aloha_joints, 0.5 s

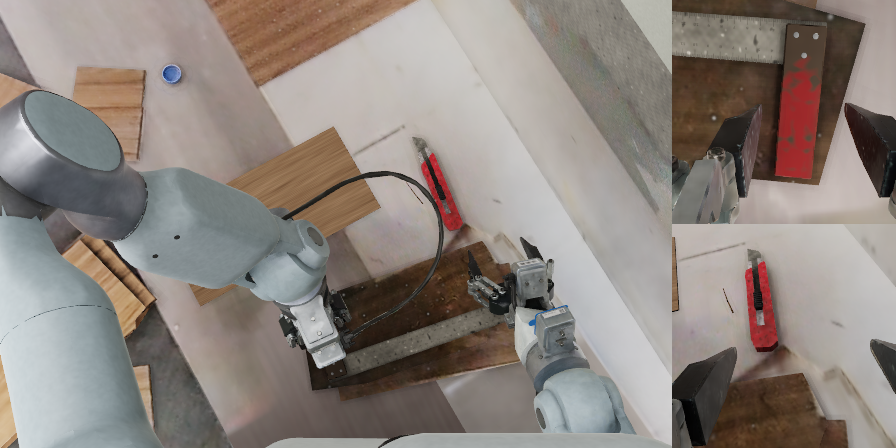R joints -95 73 16 94 10 -4 1, 339 -161 92, 78 20 -60, 25 -97 -1, 79. L joints -10 -67 113 -94 -1 5 28, 205 91 64, -25 -15 -96, -43 90 -3, 49. Camera 125 73 1330, 20 0 -98, 1 -100 0
[-0.181, -1.174, 1.977, -1.633, -0.017, 0.080, 0.495, 0.48, -1.649, 1.279, 0.281, 1.634, 0.167, -0.073, 0.023, 0.78]

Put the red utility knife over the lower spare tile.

[-0.070, -0.848, 1.824, -1.534, -0.271, -0.056, 0.269, 0.71, -1.452, 1.279, 0.166, 1.489, 0.169, -0.103, 0.010, 0.52]
